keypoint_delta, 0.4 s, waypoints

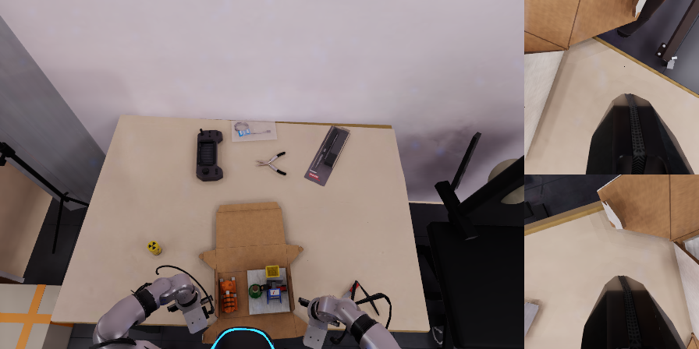R 165 1040 104, -10 100 0, -95 -9 31, 0. L -176 1042 105, 11 95 -30, -89 -3 -45, 0. Camera 1098, 1 87 48, 100 -2 0

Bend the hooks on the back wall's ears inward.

R516503527469498506479494522 L480498555522504520510505534
